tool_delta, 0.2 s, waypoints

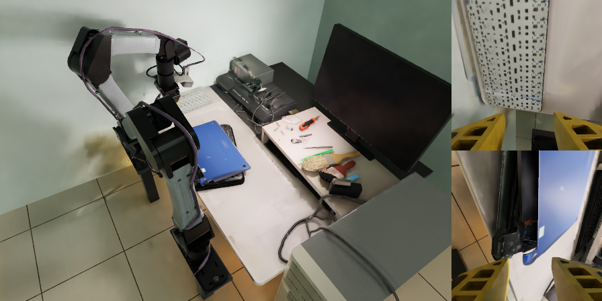R -120 715 587, 65 74 20, 66 -67 33, 38. L -224 693 915, -10 98 14, 54 17 -82, 42. Camera 787, -1 73 68, 100 1 0

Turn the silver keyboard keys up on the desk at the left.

R489521481496499502501 L500500500500500500501
